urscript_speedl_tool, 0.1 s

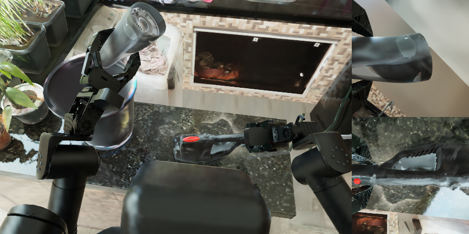R 247 792 466, -32 85 42, -8 -47 88, 38. L -129 435 560, 39 -30 87, 67 74 -5, 72. Camera 867, 0 82 58, 100 0 0

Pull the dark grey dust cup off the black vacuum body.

speedl(in_tool([0.000, 0.000, 0.000, 0.00, 0.00, 0.00]), a=5) # right
rq_move(255) # right
speedl(in_tool([0.136, 0.351, -0.120, -1.35, 0.12, 1.32]), a=5) # left
rq_move(170) # left
